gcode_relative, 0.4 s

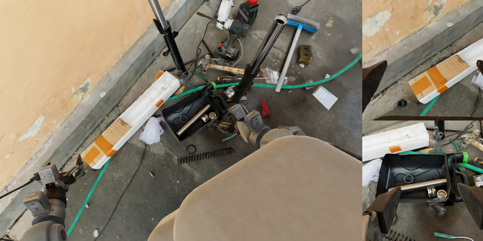R 290 -239 298, 69 6 -72, 10 -100 0, 69. L 413 329 380, 77 -22 -60, -26 -97 2, 101. Camera 111 51 1205, 25 -15 -96, -51 -86 0

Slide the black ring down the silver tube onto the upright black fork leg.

T1 G91 G1 X-6.0 Y57.6 Z-90.8 A-1.2 B11.4 C-10.1 S69.0
